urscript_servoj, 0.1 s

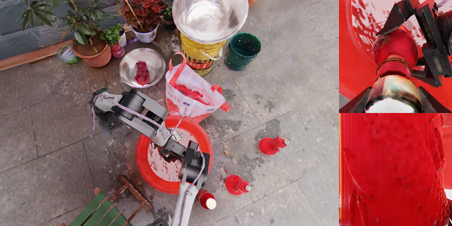R joints 44 185 94 16 -67 107, 162 62 143, -56 73 -39, -79 -61 1, 80. L joints -57 137 54 -8 0 -66, 162 59 251, -1 1 -100, 16 -99 -1, 44. Camera 137 -59 1167, 14 28 -95, 89 -46 0
servoj([0.7740, 3.2329, 1.6430, 0.2841, -1.1609, 1.8689]) # right
rq_move(27) # right
servoj([-0.9932, 2.3958, 0.9458, -0.1375, 0.0081, -1.1599]) # left
rq_move(129) # left

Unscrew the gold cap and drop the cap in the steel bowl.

rq_move(144) # right
servoj([-0.9934, 2.3726, 0.9368, -0.1468, -0.0026, -1.1628]) # left
rq_move(255) # left
